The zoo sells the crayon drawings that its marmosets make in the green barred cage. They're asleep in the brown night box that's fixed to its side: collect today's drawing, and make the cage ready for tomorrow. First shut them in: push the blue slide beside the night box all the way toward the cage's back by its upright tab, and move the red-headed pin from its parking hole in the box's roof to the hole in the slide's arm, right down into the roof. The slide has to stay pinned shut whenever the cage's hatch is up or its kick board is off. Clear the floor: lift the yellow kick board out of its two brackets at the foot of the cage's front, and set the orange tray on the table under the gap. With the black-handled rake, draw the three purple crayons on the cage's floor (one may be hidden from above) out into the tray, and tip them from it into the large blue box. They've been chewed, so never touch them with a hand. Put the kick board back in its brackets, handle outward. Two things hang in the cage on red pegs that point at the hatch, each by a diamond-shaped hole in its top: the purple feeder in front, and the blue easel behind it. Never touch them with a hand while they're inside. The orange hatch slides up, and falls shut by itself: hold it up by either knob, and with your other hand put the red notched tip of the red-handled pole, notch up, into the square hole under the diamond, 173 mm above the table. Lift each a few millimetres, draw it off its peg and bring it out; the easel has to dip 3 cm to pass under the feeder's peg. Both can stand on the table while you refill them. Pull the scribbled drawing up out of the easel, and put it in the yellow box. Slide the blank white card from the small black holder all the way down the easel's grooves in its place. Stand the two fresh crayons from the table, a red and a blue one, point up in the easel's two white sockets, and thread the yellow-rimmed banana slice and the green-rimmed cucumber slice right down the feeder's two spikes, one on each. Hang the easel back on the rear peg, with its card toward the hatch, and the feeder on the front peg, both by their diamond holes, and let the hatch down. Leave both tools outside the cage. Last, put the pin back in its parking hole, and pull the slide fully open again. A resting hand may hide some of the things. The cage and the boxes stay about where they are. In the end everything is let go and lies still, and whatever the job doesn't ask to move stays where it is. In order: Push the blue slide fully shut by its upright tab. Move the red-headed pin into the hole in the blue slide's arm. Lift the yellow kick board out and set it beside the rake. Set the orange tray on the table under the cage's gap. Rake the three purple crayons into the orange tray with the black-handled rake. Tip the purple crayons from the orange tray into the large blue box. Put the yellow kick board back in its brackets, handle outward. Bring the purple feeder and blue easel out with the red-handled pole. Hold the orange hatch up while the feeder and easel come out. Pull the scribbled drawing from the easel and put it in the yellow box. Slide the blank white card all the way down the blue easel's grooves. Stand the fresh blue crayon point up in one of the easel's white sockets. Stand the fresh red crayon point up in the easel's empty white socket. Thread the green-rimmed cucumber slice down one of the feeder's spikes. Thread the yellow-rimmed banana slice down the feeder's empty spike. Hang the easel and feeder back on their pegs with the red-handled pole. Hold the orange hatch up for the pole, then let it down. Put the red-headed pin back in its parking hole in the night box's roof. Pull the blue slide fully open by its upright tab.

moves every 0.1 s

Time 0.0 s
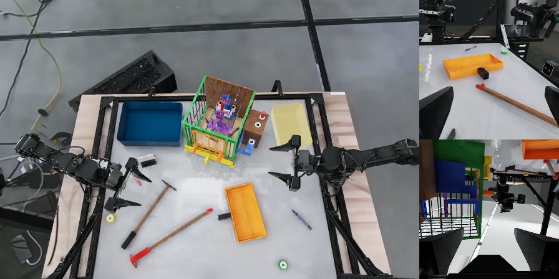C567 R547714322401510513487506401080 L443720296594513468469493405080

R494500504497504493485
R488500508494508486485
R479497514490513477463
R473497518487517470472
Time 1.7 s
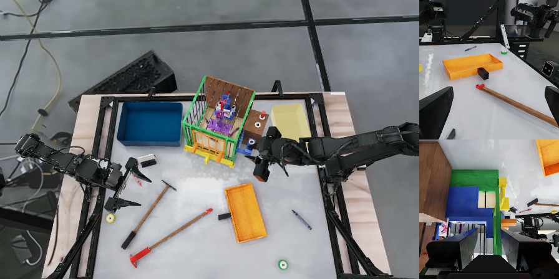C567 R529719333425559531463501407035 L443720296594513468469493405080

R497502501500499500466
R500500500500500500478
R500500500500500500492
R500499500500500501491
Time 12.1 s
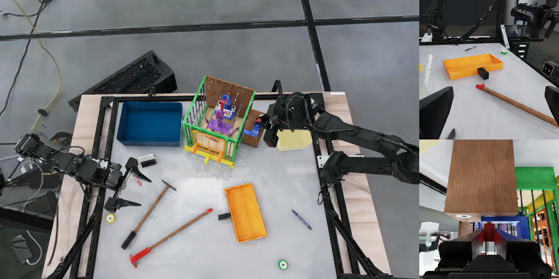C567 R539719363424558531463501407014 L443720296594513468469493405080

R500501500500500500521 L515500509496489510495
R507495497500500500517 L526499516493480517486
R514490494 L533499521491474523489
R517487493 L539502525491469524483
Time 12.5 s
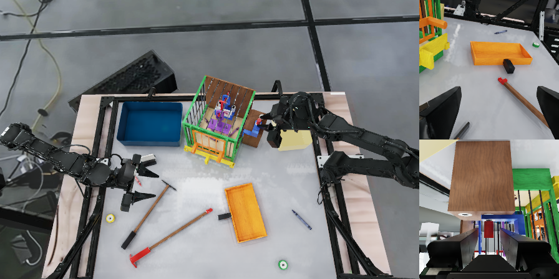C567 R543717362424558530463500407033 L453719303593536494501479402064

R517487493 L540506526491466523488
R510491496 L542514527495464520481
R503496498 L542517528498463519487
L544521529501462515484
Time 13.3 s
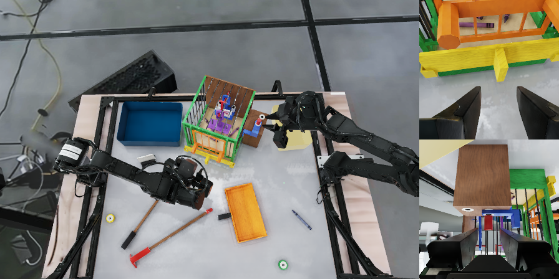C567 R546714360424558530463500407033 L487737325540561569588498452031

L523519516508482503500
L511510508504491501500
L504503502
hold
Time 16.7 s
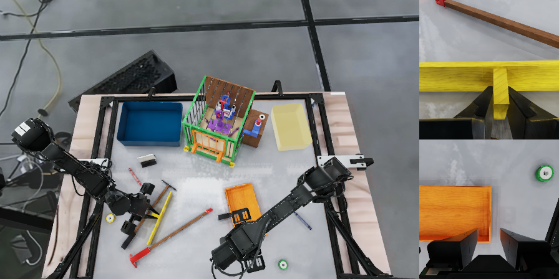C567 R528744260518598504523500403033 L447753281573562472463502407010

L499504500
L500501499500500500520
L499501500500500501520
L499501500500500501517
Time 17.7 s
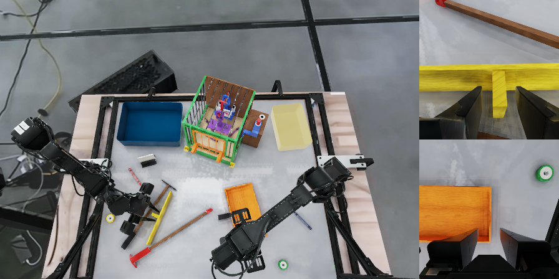C567 R528744260518598504523500403033 L445752282573563472463501407029

L483487507
L484487508
L488486501504506501500
L491485494509512502500
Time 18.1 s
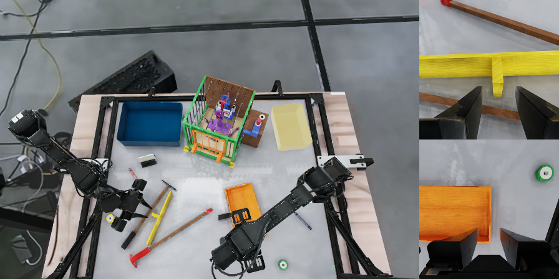C567 R528744260518598504523500403033 L440748284572564472462502408029

L490479487516522504500
L486475483522529506500
L484476481524532506506
L483481481525533507506
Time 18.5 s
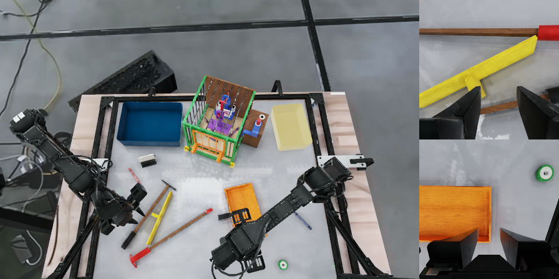C567 R528744260518598504523500403033 L435739278554577467430520431031

L484488482525533507507
L484492481525533507500
L484499481525534507500
L485503482525533507500
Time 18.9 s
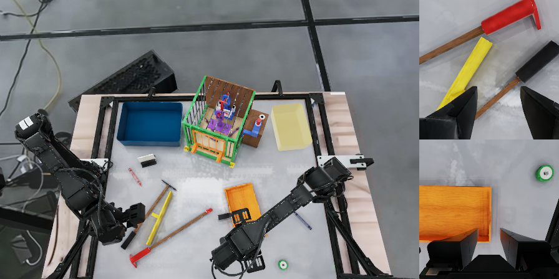C567 R528744260518598504523500403033 L428735269529593479405526485037

L485510483525533507500
L484514482524533507500
L485521483524533507500
L486525483524532507500
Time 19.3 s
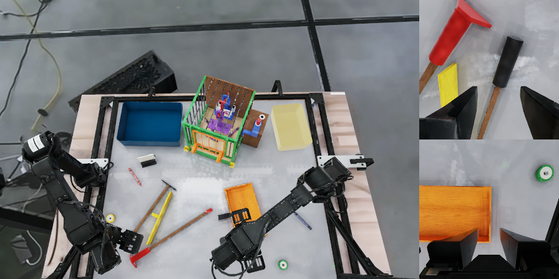C567 R528744260518598504523500403033 L422741263514599502407512536037

L489522486519525505500
L492516490514518503500
L496508495507509501500
L499503499503504501500
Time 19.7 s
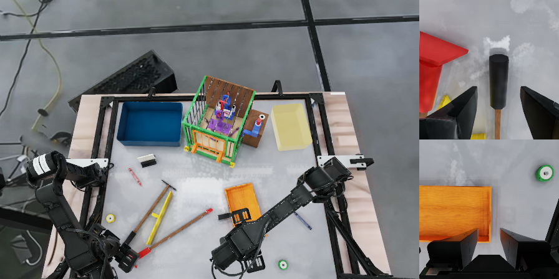C567 R528744260518598504523500403033 L420747259511598515417501556037

hold
hold
hold
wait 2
R501507501
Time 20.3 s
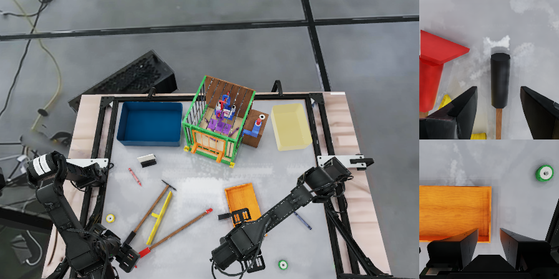C567 R528744260518598504523500403033 L420747259511598515417501556037

R502515502
R503518502
R503517501
R502516501
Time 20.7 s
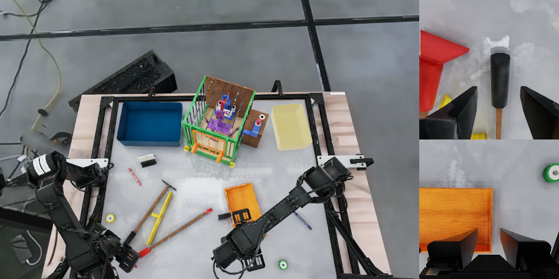C567 R529751261518598504523500403033 L420747259511598515417501556037

R502515502
R501509501501500500467
R501503500501500500467
R500499500500500500479
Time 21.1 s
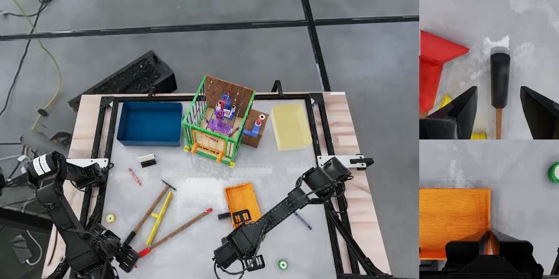C567 R530754261518598504523500403003 L420747259511598515417501556037

hold
hold
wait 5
R499487500
R499475500
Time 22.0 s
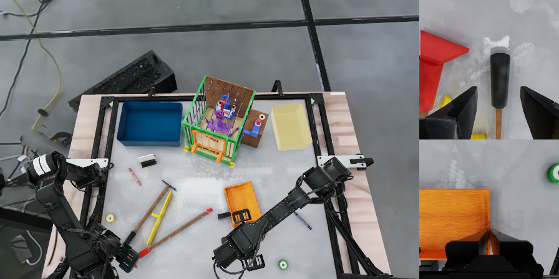C567 R530751261519598504523500403003 L420747259511598516417501556037

R490467504500487501498
R480466508501475501498
R474476523501467501498
R473486536501466501498
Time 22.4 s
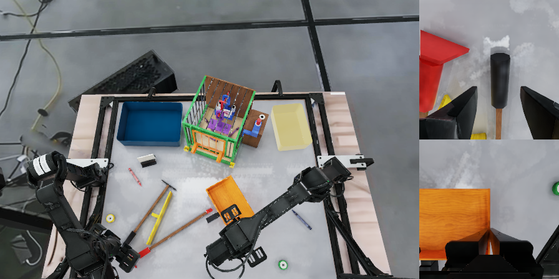C567 R524740264517598509549500413003 L420747259511598516417501556037

R474499550502467500498
R475504558502468500498
R479510563502473500498
R481512565501476501498
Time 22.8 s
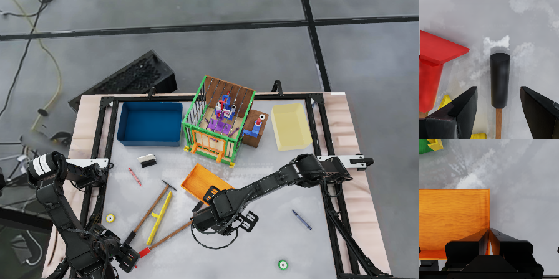C567 R514742289511598517583500444003 L420747259511598516417501556037

R485515562501480500498
R486517560501482500498
R492522537501489500498
R498527517500495500498
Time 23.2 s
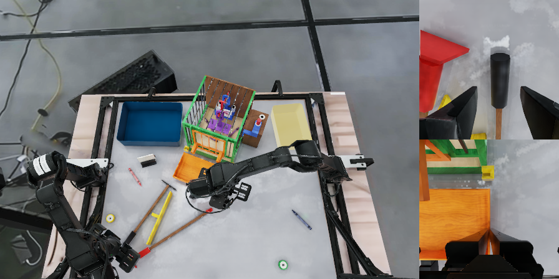C567 R509750308508598519593500462003 L420747259511598516417501556037

R501519503
R500510502
R498503500
R500503500
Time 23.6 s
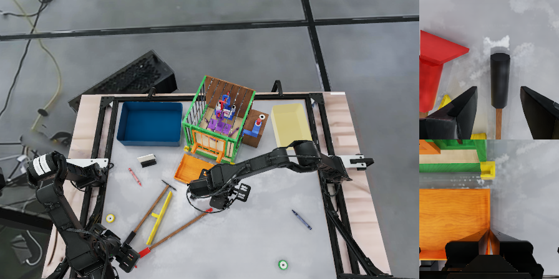C567 R510754308508598518593500462003 L420747259511598516417501556037

R503502505
R505501511
R506501514
R505501514
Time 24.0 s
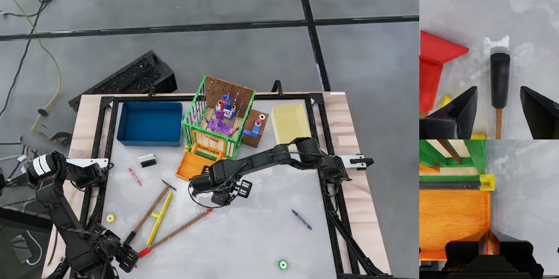C567 R511754312508598518593500462003 L420747259511598516417501556037

R504501510
R502500508
R502500504
hold
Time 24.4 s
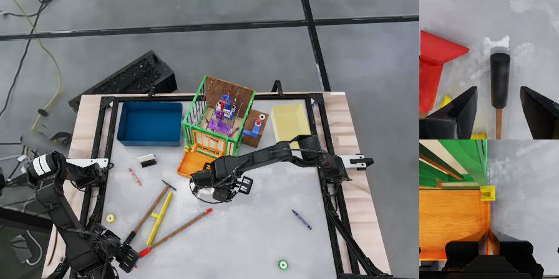C567 R512754315508598518593500463003 L420747259511598516417501556037

hold
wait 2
L500507502
L500514503
L500518505
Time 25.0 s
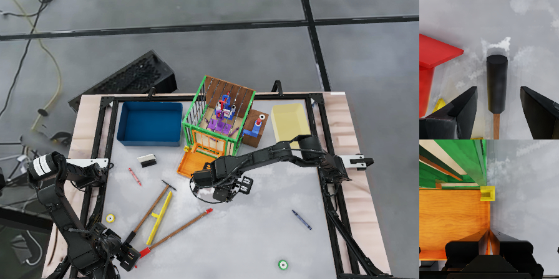C567 R512754315508598518593500463003 L420750260511598516418500557037

L501518503
L502517502
L502516502
L501509502499500500462
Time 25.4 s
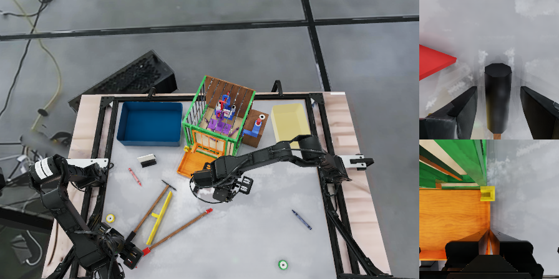C567 R512754315508598518593500463003 L420756261511598516418500557031

L500503501500500500462
L500500500500500500475
L500499500500500500481
L500500500500500500481
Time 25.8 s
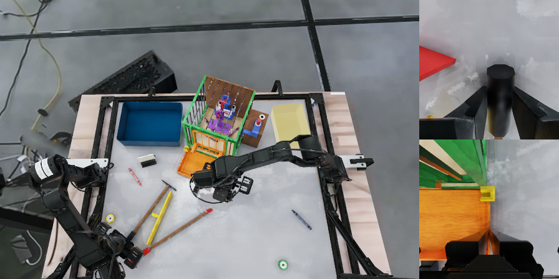C567 R512754315508598518593500463003 L421757261511598516418500557020

L500500500500500500480
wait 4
R500500500501500500524
R499500500500500501524
R499489498500500501519 L500487500
R499479497 L500475500
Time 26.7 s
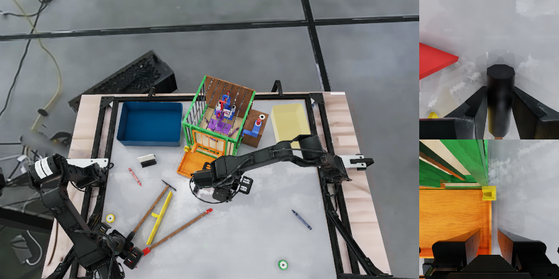C567 R512753315506598519593501463025 L421756261511598515418501557020

R505465490504499511500 L508461502500499500490
R514458483508498521500 L517455505
R522460480511497530500 L538463511499497499490
R526463482513497535500 L553476516499495500490
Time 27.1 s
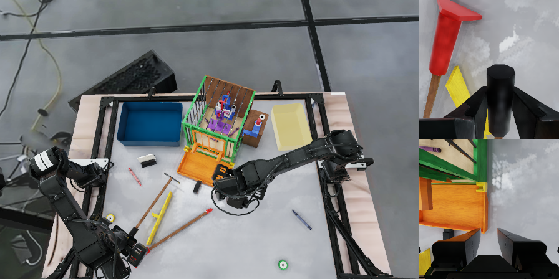C567 R518736308477593529589533468026 L430739264510598515416500554020

R530470488514496537500 L562486521499493500490
R532473493514496538500 L562490523500493500490
R532474501513496537500 L557501529500492500490
R533472507514497537500 L553510532499491500490
